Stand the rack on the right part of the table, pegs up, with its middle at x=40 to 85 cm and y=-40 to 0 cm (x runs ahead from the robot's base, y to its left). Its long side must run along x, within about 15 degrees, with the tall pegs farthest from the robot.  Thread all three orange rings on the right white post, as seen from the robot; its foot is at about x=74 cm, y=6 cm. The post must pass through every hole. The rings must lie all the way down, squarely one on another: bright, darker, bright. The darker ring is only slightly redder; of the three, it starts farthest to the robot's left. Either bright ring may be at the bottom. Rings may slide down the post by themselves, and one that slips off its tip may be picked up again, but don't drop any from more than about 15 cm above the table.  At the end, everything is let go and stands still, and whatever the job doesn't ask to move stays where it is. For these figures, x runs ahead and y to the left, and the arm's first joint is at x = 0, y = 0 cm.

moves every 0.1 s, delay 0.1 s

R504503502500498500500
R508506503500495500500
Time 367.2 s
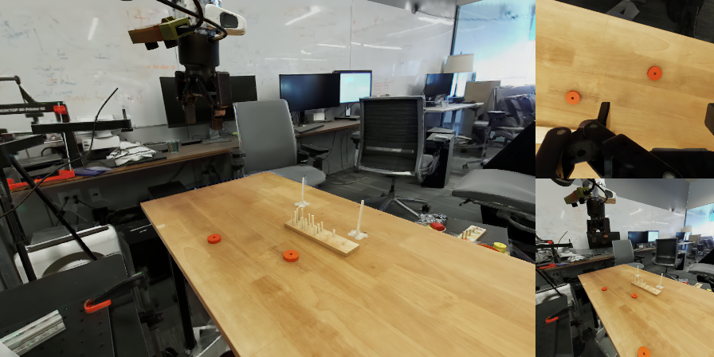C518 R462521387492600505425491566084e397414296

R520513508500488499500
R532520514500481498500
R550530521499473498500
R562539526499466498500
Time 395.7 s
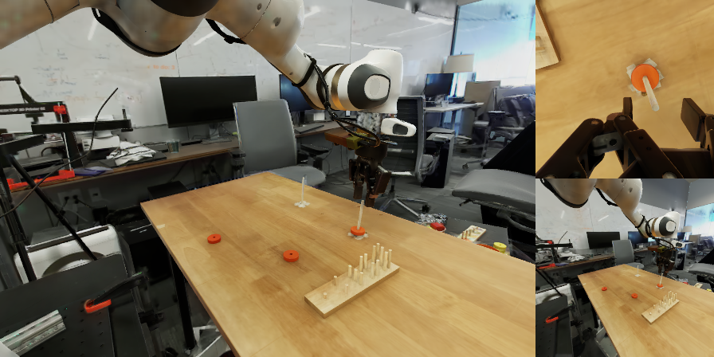C518 R554574409491600497474500597047e464471348

R493497498500501500537
R489493498500501501537
R473486499500500501534
R460480499500500501525
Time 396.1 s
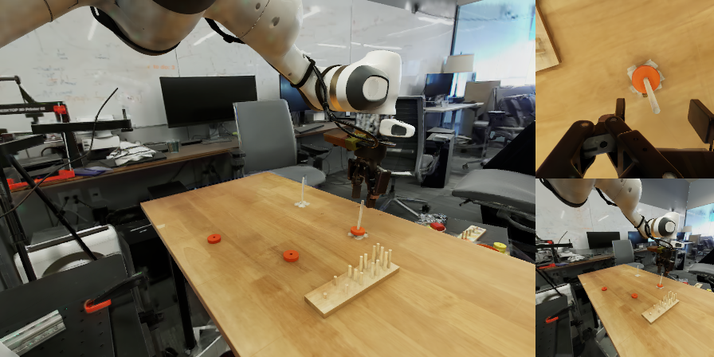C518 R552574409492600497475501597068e462468348

R438484498500500500516
R420490496500500499507
R406499492
R398504489500500498500
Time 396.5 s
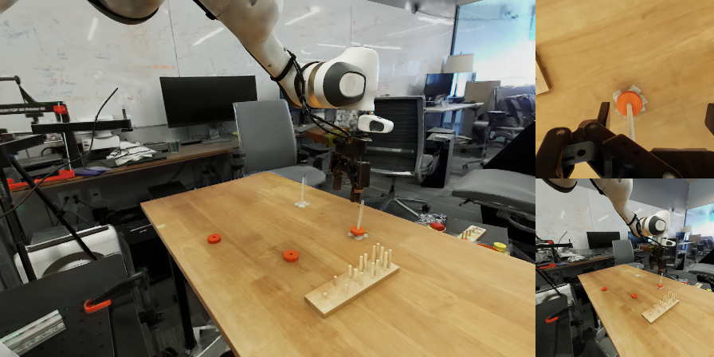C518 R536573412493600498475500597084e453456349

R397506486
R398505485500500498500
R401503486501500497500
R403502488501500497500
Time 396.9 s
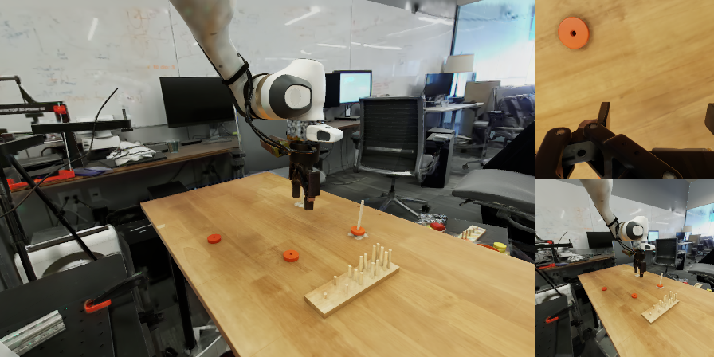C518 R508578411496600497475502597084e440442348

R405502490502500497500
R406502492502500497500
R408504494502500497500
R410505495
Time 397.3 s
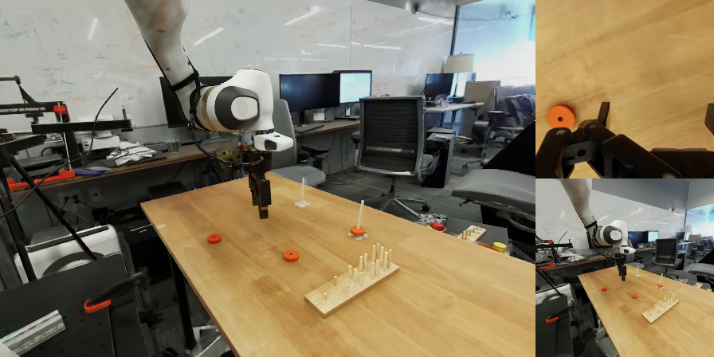C518 R479581410499600497474503597084e428434347

R421515497
R433525498
R458531500
R478535502
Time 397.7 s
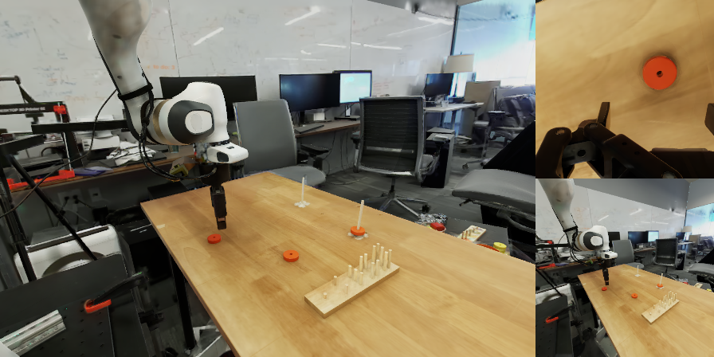C518 R456588408500600498474502596084e421433348

R494531505
R501526508
R503517510
R503509513
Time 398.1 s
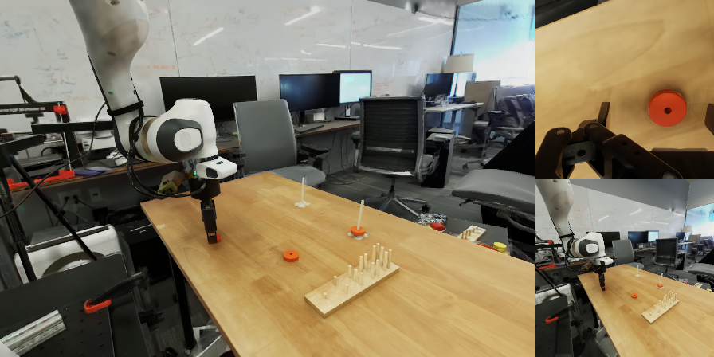C518 R454595406502600497473503596084e420435351

R502504515502502501500
R502502515502502502500
R502502515502502502500
R502502515502502502500
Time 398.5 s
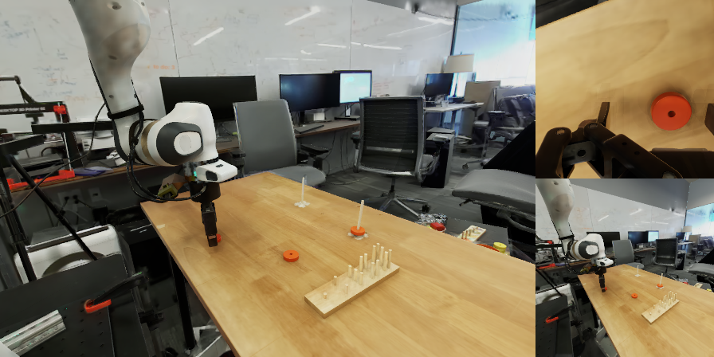C518 R454595406502600498474503596084e421436352

R502503513
R502504508
R501504503
R501503500
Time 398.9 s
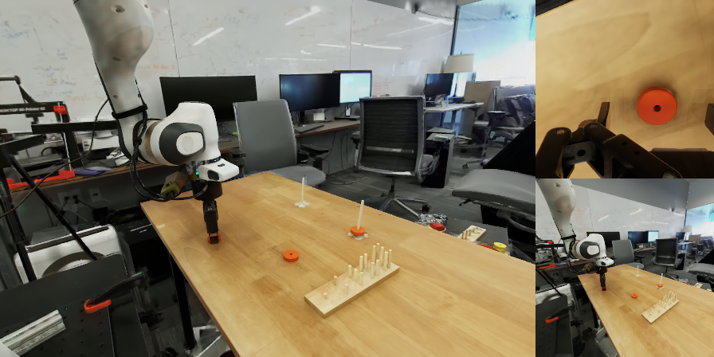C518 R455596410501600499476501597084e422437353

hold
R499499498
R499497498
R498497498
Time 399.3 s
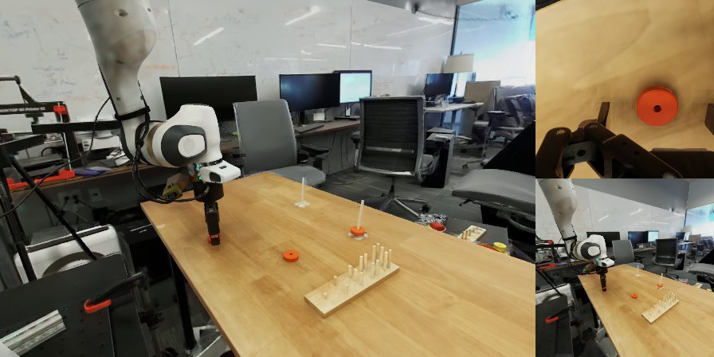C518 R455597410501600499475501597084e422438353

R499497498
R499497498
R499497498
R499497498
R499497499
R499497499
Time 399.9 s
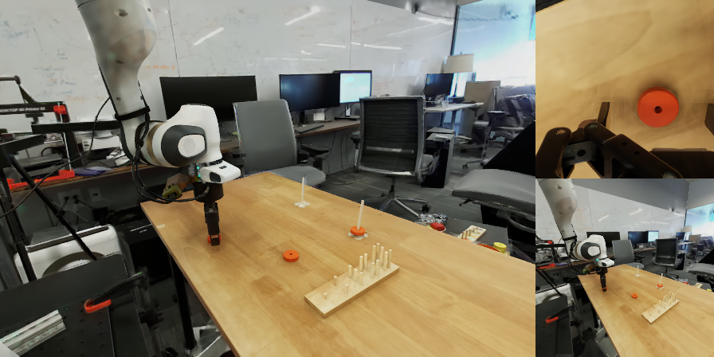C518 R455597409500600499475501597084e422438353

R499497499
R499498499
hold
hold
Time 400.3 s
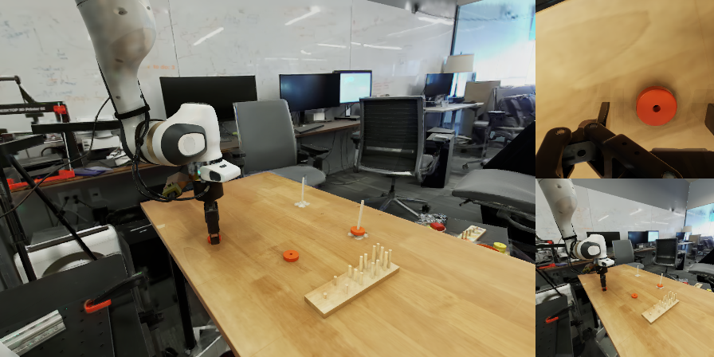C518 R455596410500600499475501597084e422438353

hold
R500500498
R500500498500500500460
R500500499500500500460
R500500499500500499460
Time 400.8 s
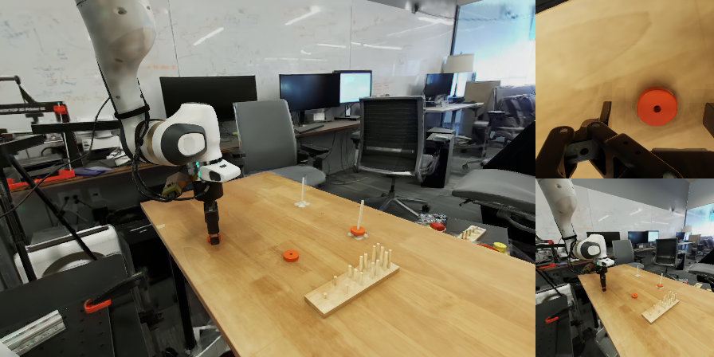C518 R454596409500600499475501597072e422437353

R500500500500500499460
R500500500500500499460
R500499500500500499460
R501500500500500499460
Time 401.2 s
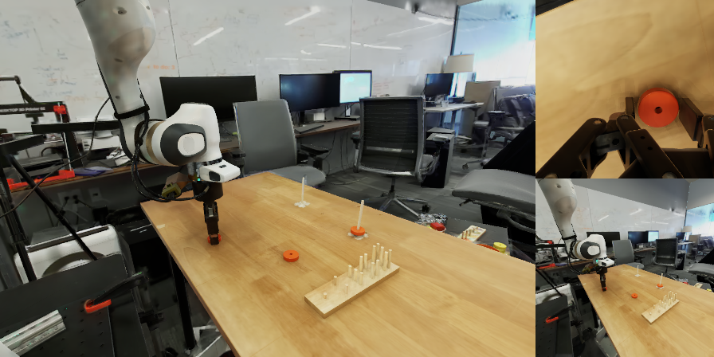C518 R454596409500600499475501597036e422437353

R501500500500500499464
R501500500500500499464
R501500500500500500464
hold
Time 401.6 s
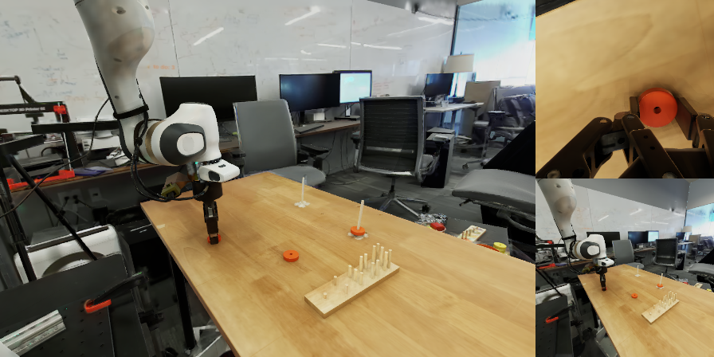C518 R454596409500600499474502597036e421437353

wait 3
R501495501
R501489501
R502472500
R502457499
R513444495500500499490
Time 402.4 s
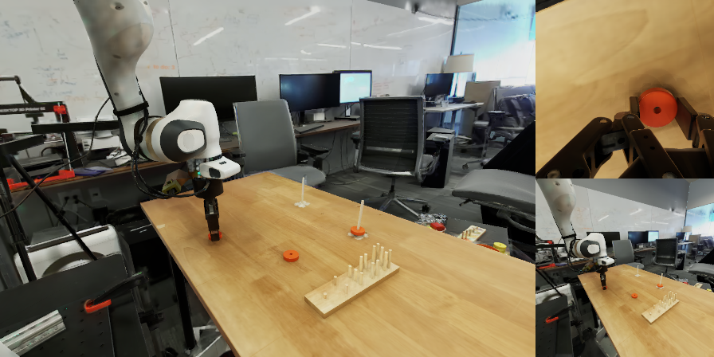C518 R455592410501600500475501597036e421434349

R523436492501500498490
R544445486502500497490
R561458481502500497490
R575473478502499497490
